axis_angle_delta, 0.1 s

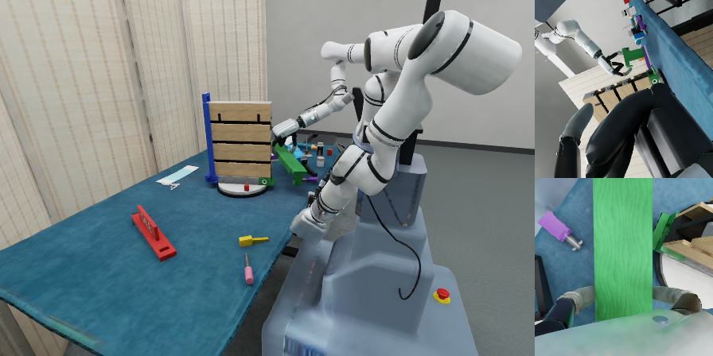R 354 -149 115, -2 22 -97, 78 61 12, 59, tips -4 85 134, -14 134 153, -15 87 76, -34 79 72, -51 80 66. L 155 241 104, 42 -91 5, 36 11 -93, 73, tips 5 78 138, 19 142 151, 21 87 84, 37 78 73, 54 80 67. Camera 1 906 486, 34 -85 -40, -93 -37 -1

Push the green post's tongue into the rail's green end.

right position: -1.1 0.7 1.9; rotation: -0.29 -0.84 0.45 8.8; gripper: 1.3; thumb: 0.0 0.0 0.0; index: 0.0 0.0 0.0
left position: 0.0 0.0 0.0; gripper: 7.8; thumb: 0.0 0.1 -0.1; ring: 0.0 0.0 0.0
